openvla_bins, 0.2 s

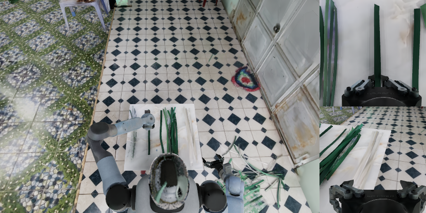R 349 348 1278, -24 -31 92, 96 -22 18, 103. L -89 182 1493, -2 31 95, 100 -3 3, 15. Camera 1385, 1 -54 -84

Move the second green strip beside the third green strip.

128 128 128 128 128 128 255 151 132 130 128 128 127 20
